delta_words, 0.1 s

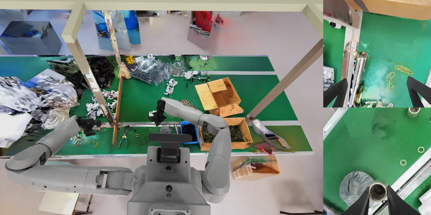R -9 1306 622, -20 89 -41, -68 18 71, 25. L -498 1259 547, 24 96 17, 21 12 -97, 84. Camera 1422, 2 86 51, 100 -2 0

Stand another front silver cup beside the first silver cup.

R left 27 near 14 tipaway 0 close 10 L right 9 down 2 near 13 cw 2 tipleft 2 open 1
